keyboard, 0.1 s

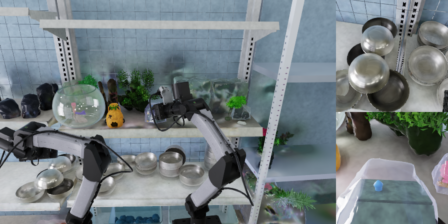R -53 402 969, -66 36 66, 72 7 69, 47. L -510 535 846, -11 55 83, 99 -3 16, 94. Camera 833, 0 38 92, 100 -1 0

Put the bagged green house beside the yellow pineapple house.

R> a7 f2 s1 q4 x6
